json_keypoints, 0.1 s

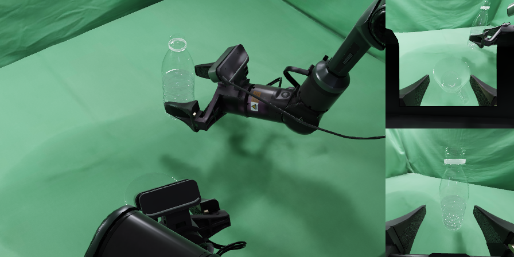R 443 -75 77, 87 44 -23, 46 -89 0, 100. L 251 108 69, 87 -17 -46, -20 -98 -3, 100. Camera -192 350 810, 56 -38 -74, -56 -83 0
{"right": {"points": [339.3, -127.9, 104.6, 415.8, -21.2, 77.2, 470.4, -127.9, 76.7]}, "left": {"points": [147.1, 128.2, 124.9, 239.3, 49.4, 67.6, 263.6, 166.6, 70.6]}}

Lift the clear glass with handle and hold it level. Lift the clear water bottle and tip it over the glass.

{"right": {"points": [350.4, -123.4, 101.7, 427.7, -17.5, 73.8, 481.6, -124.5, 73.9]}, "left": {"points": [157.3, 125.6, 117.8, 248.6, 45.6, 60.7, 273.4, 162.8, 61.7]}}
